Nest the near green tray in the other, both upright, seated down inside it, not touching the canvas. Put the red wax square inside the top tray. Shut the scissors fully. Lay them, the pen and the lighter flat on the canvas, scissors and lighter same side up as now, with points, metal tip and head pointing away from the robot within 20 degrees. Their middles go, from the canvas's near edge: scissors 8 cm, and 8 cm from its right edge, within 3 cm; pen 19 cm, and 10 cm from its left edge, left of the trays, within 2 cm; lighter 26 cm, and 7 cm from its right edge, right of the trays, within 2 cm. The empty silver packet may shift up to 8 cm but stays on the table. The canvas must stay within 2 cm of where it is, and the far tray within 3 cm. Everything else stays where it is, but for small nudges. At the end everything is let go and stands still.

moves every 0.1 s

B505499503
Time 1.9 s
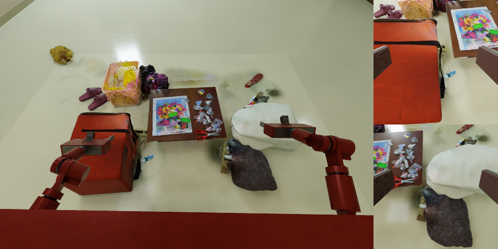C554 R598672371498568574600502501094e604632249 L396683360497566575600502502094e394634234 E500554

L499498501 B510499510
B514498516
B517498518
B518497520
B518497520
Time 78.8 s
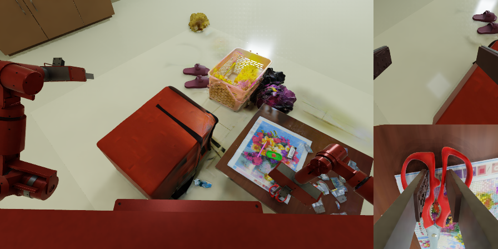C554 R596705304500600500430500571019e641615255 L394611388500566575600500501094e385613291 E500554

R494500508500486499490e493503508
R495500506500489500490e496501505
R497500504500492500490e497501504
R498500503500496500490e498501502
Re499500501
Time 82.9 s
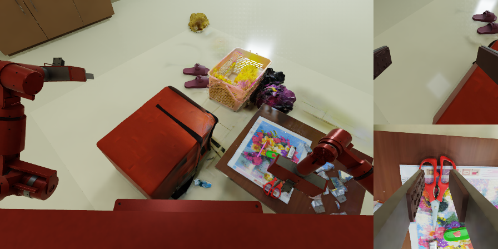C554 R591686304500600500420500559026e640614260 L394611388500566575600500501094e385613291 E500554

R496478494
R500495499
hold
hold
hold
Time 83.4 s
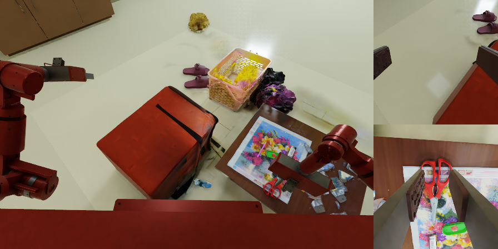C554 R590682304500600500420500559026e640613261 L394611388500566575600500501094e385613291 E500554

hold
hold
hold
hold
hold
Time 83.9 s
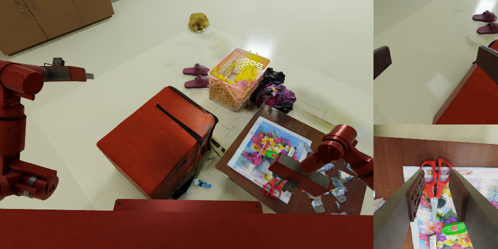C554 R590682304500600500420500559026e640613261 L394611388500566575600500501094e385613291 E500554

hold
hold
hold
hold
hold
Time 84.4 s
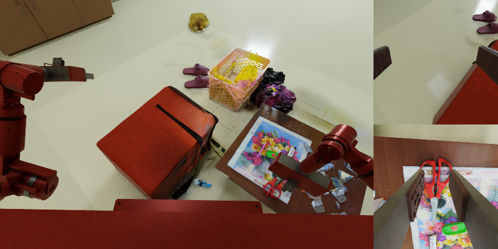C554 R590682304500600500420500559026e640613261 L394611388500566575600500501094e385613291 E500554

done
